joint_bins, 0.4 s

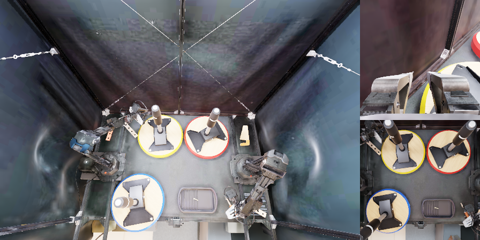R joints 67 1 45 1 43 129, -256 -361 16, -1 -2 -100, -44 90 -1, 35. L joints 70 0 48 53 -33 -36, 375 229 138, 61 -68 -41, -75 -66 0, 19. Camera -217 9 1240, 43 -1 -90, 2 -100 2

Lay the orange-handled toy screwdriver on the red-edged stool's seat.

129 128 128 127 129 129 0 128 128 128 128 128 128 78
